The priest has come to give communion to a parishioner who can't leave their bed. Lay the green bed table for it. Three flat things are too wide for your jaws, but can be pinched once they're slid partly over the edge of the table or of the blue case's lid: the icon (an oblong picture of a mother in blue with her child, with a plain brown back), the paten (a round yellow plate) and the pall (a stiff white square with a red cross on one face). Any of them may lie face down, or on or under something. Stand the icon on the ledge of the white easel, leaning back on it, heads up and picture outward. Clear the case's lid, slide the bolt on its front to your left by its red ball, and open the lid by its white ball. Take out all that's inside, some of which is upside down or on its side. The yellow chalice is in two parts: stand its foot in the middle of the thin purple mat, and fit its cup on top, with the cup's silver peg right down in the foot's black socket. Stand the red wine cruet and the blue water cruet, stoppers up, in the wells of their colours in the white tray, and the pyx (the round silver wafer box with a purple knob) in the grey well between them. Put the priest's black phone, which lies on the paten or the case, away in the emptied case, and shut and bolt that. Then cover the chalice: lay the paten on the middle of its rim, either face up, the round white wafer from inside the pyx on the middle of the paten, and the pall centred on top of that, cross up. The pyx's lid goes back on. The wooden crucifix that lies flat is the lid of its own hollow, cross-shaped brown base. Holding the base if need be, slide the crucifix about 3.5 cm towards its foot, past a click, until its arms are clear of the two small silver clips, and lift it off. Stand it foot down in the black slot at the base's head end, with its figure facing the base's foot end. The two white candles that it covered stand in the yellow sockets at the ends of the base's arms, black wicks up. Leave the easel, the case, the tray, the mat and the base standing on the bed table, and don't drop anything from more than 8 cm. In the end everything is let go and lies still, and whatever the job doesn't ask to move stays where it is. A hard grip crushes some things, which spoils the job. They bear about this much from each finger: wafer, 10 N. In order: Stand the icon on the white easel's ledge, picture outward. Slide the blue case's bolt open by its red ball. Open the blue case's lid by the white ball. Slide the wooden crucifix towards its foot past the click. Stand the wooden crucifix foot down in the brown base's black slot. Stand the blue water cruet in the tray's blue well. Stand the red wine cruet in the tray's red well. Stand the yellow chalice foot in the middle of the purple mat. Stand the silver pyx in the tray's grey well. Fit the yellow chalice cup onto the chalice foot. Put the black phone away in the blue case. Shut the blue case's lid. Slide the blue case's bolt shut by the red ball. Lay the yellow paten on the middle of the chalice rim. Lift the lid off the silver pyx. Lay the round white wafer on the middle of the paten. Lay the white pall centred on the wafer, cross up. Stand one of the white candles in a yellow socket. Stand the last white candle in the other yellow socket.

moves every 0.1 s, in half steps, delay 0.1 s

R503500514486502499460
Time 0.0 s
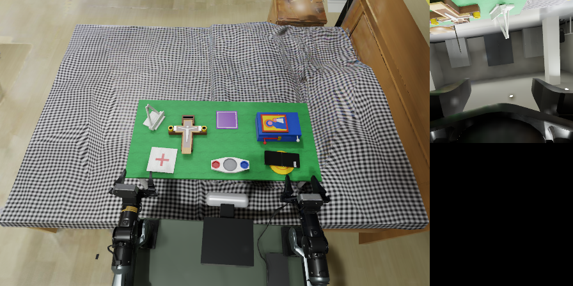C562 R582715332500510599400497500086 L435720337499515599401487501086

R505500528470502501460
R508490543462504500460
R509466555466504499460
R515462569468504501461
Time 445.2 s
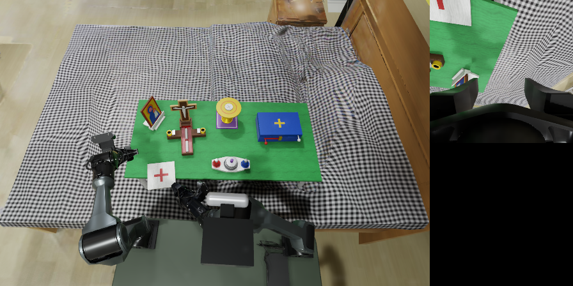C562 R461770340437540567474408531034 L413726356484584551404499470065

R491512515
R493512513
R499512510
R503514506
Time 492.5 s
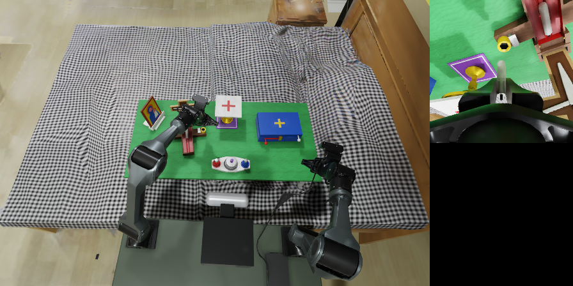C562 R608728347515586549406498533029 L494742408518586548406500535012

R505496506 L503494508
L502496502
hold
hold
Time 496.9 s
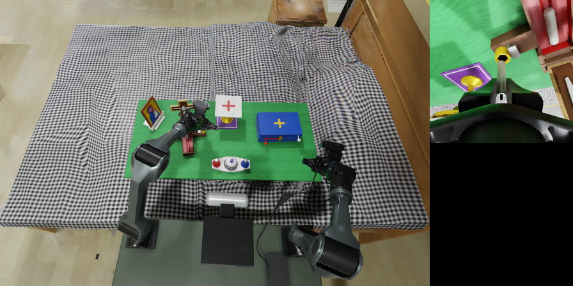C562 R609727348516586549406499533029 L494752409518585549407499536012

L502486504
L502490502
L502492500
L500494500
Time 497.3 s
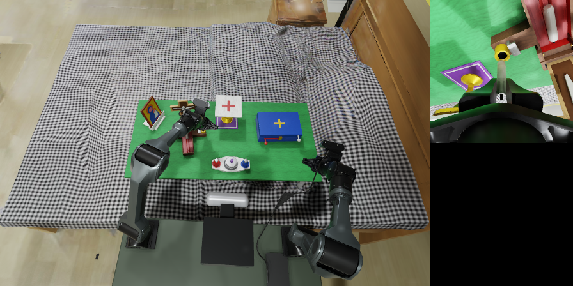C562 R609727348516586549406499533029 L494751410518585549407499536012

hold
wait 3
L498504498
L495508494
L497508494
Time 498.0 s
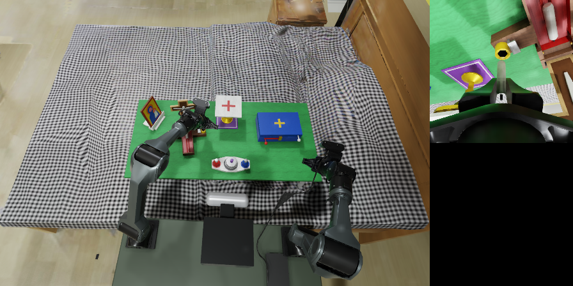C562 R609727348516586549406499533029 L494750410518585550407499536012

L498506498
hold
hold
L502506502
L502512502
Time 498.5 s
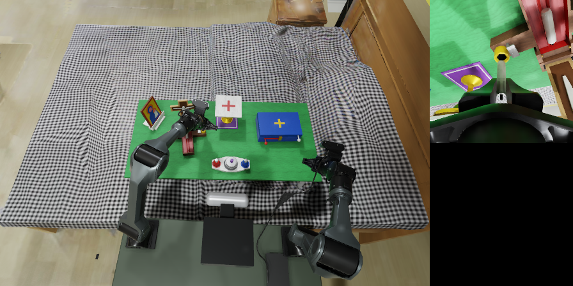C562 R609727348516586549406499533029 L493751409518585549407499536012

L502514500
L500514500
L500512500
L500510500
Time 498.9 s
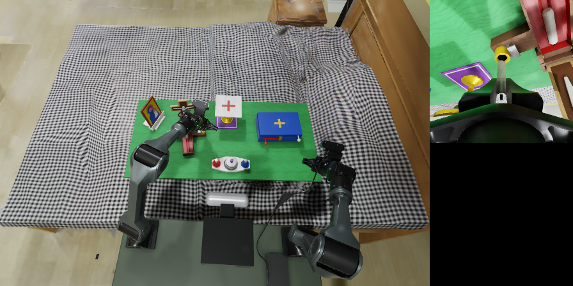C562 R609727348516586549406499533029 L493751409519585550407499536012

L500510500
L500510500
L500508500
L500508500
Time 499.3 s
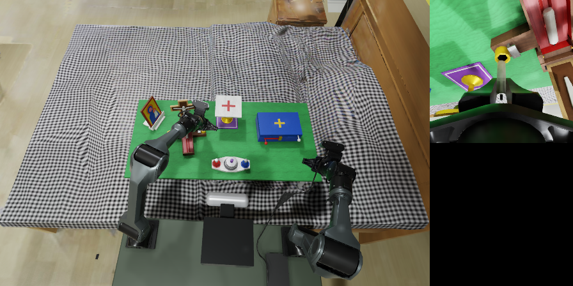C562 R609727348516586549406499533029 L493751409519584550407500536012

L500508500
L500506500
hold
hold
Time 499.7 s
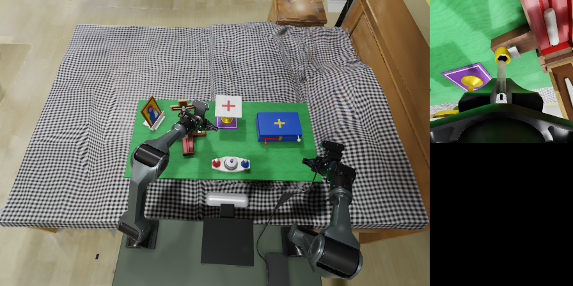C562 R609727348516586549406499533029 L493752409519584550407500536012

L500508500
L500514500
L500514500
L500520498
L498526496
L498526496
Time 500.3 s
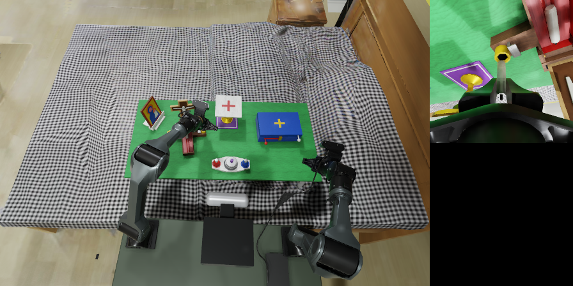C562 R609727348516586549406499533029 L494752410519583552407500536012

L495526494
L495526492494498503500
L495526490492498503500
L495526490492500503500
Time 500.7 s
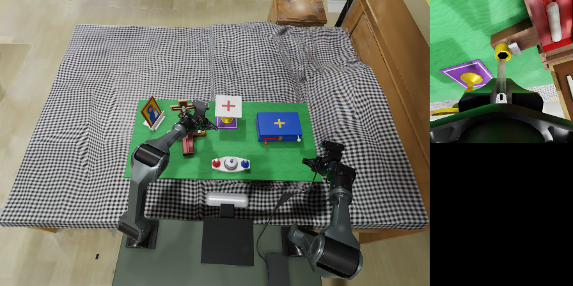C562 R609727348516586549406499533029 L494752410520583552406500535012

L495526490494500505500
L495524490494500505500
L497524490494500503500
L495524492494500503500
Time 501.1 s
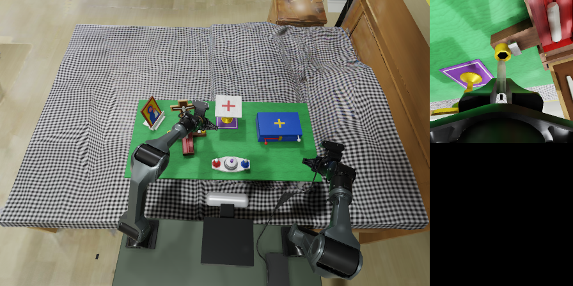C562 R609727348516586549406499533029 L494752410520583553406500535012

L495516492494500503500
L497506494
L497500494496500502500
L500492496498500502500
L500484498
L500478498500500500500
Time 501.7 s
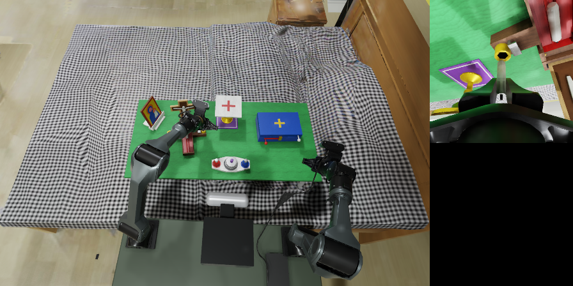C562 R609727348516586549406499533029 L494752411520583552406500535012

L498478500
L500480500
L500480500
L500480500
L500480500
L500480500
L500482500
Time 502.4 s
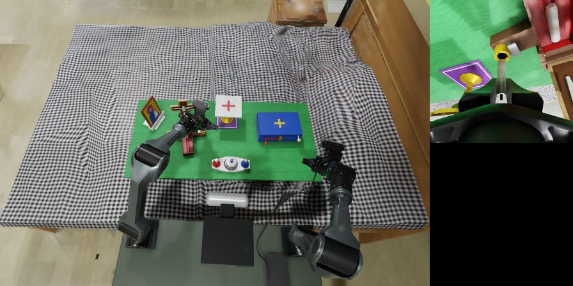C562 R609727348516586549406499533029 L494752410519583552406500535012

L502482502
L502482504
L505484506
L502488504
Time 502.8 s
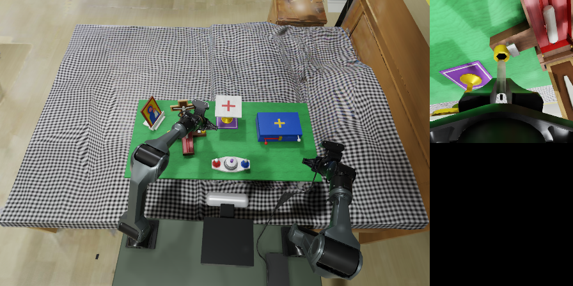C562 R609727348516586549406499533029 L493751410519584551406499535012

L502494504
L502498502
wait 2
L498502498498500500500
L493506495496500502500
L493508495
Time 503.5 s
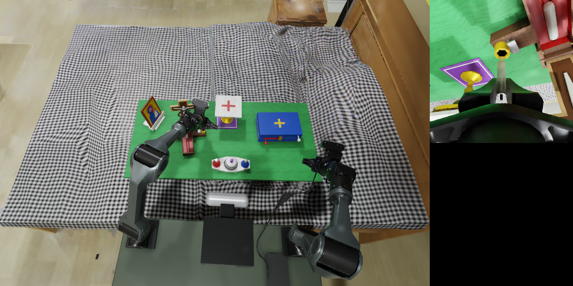C562 R609727348516586549406499533029 L494750410519584552406500535012

L495506494
L495506494
L495506494
L495506494
L495512494
L496518496
L496518496
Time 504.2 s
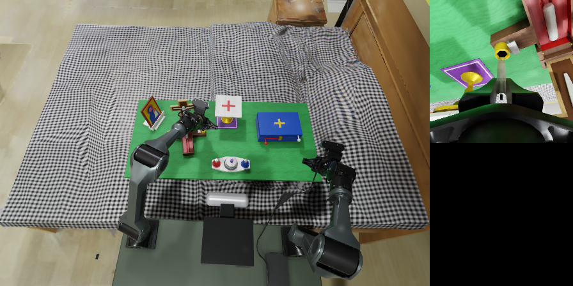C562 R609727348516586549406499533029 L494750410519584551406500535012

L496516496
L498514498
L498512500
L500512500
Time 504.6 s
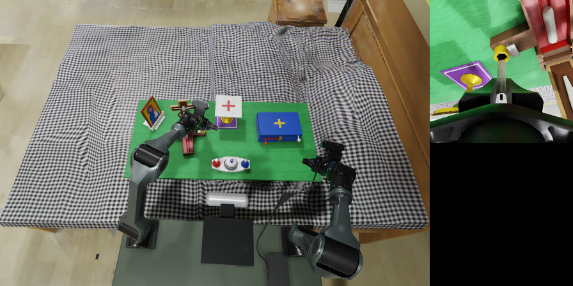C562 R609727348516586549406499533029 L493751409519584551406499535012

L500512500
L500510500
L500510500
L500508500
L500504500
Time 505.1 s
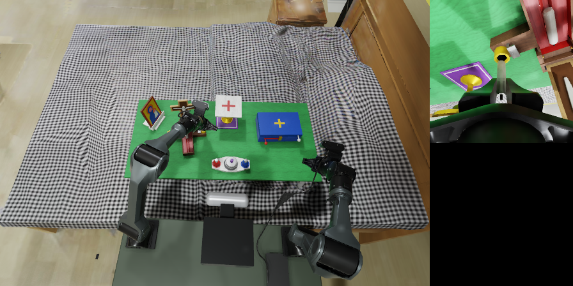C562 R609727348516586549406499533029 L493752409519584551406500535012

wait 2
L500508500
L500514500
L500514500
L498520498
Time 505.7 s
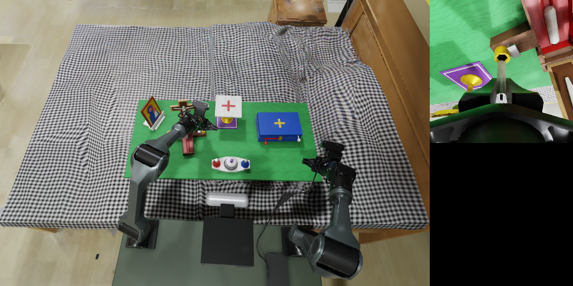C562 R609727348516586549406499533029 L494752410519584551407500536012

L498526496
L495526494
L495526494494500503500
L495526492492500503500
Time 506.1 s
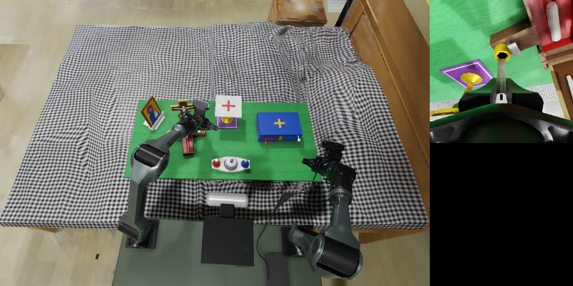C562 R609727348516586549406499533029 L494752410520583553407500536012

L495526492492498503500
L495526492492498503500
L493526493492498503500
L495524490492500503500
L493524491492500503500
L493524491492498503500
L495516492494498503500
L495506494
L498498496496500502500
L500492496498500500500
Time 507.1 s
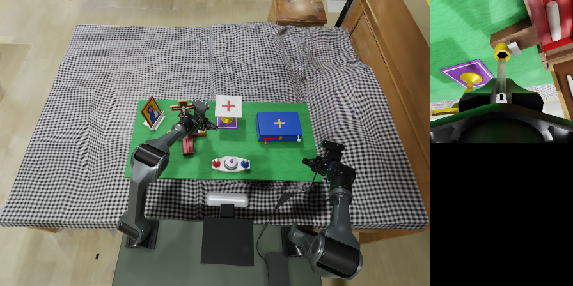C562 R609727348516586549406499533029 L494752411520583553407500536012

L500484498
L500478500500500500500
L500478500
L500480500
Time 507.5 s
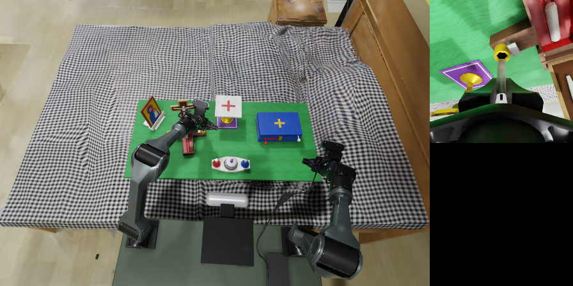C562 R609727348516586549406499533029 L494752410519583552407499536012

L502480502
L502478502
L502478502
L502480502
L502480502
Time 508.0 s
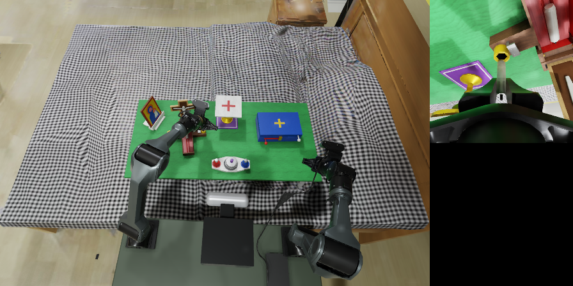C562 R609727348516586549406499533029 L494752410519584551407499536012

L502482502
L502482502
L502484504
L502490504
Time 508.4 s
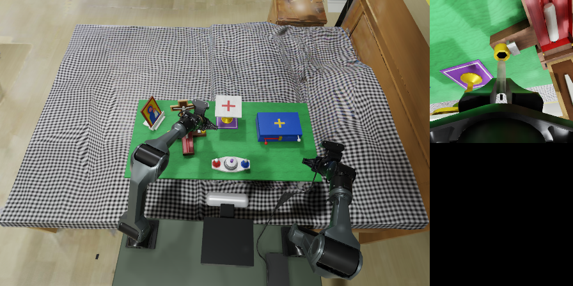C562 R609727348516586549406499533029 L494751410519584551407499536012

L502496502
hold
hold
L497504494494500503500
L495508490490500505500
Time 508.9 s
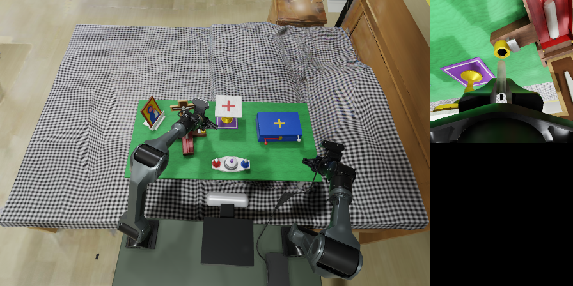C562 R609727348516586549406499533029 L494750410519583552407500536012

L493512487487500507500
L493512491488500505500
L495514494492500503500
L498516496
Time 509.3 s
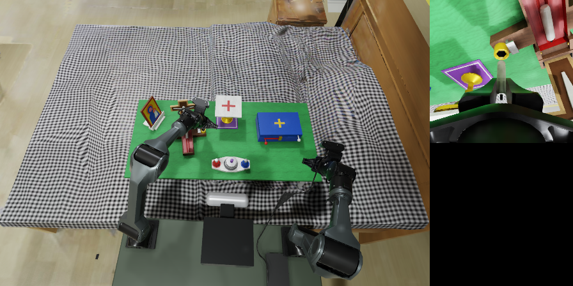C562 R609727348516586549406499533029 L493749409518586548407499536012

L498516496
L498520496
L498526496
L498528496
L498528498
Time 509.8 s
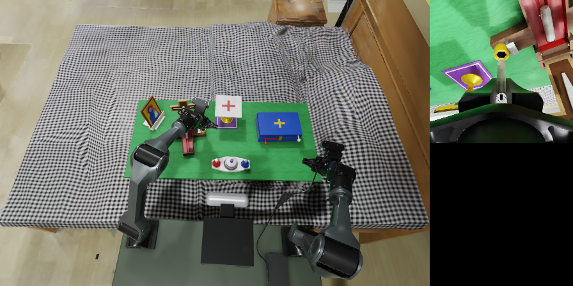C562 R609727348516586549406499533029 L493750409518586548407499536012

L498524498
L498520498
L500518498
L500516498
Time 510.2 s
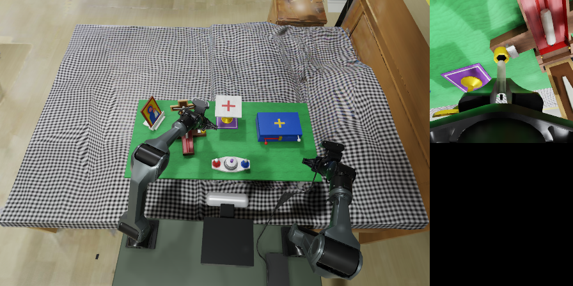C562 R609727348516586549406499533029 L493751409517587547407499536012

L498516500
L498516498
L498514498
L500508500
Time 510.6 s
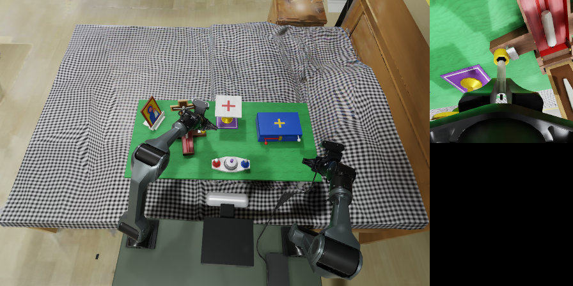C562 R609727348516586549406499533029 L493752409517587547407499536012

hold
hold
hold
L500502502
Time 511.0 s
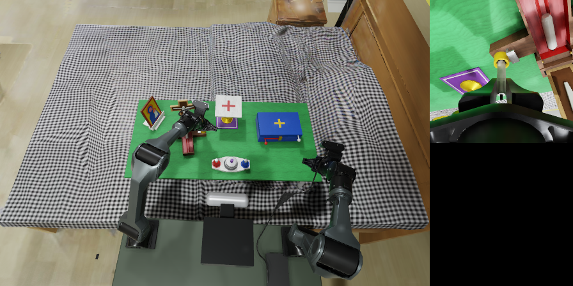C562 R609727348516586549406499533029 L493753409517587546407499536012

L500506502
L500510502
L500512502
L500516502
L500518500
L500512500
L500506500
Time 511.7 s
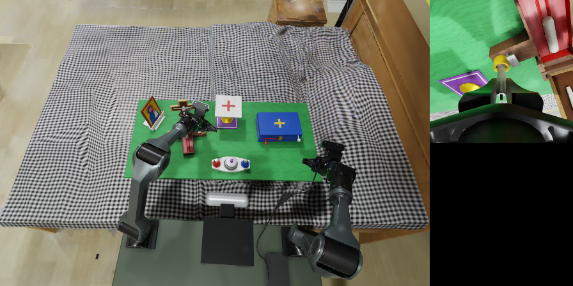C562 R609727348516586549406499533029 L493756409517587546407499536012

hold
hold
hold
L500500500500498500514
L500500500500498500514
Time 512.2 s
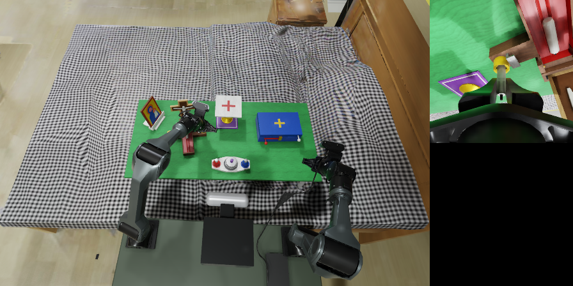C562 R609727348516586549406499533029 L493756409517587546407500536014

L500502500500500500510
hold
hold
hold
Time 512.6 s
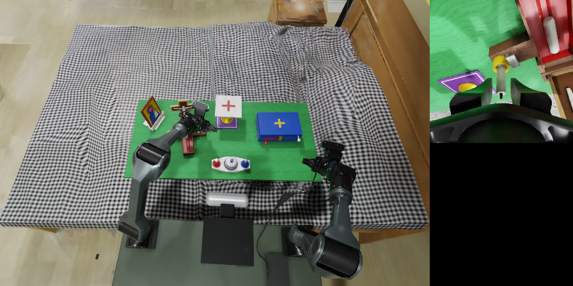C562 R609727348516586549406499533029 L493756409517587547406500535025

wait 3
L497482492
L494462484
L492446479
L492430477
L492448483
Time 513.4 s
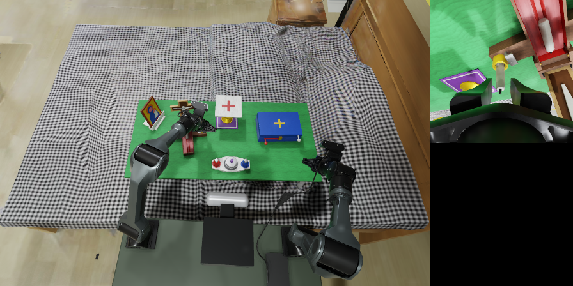C562 R609727348516586549406499533029 L492752407517587547407499536025

L495470488
L499488492
L499494492
L499494494
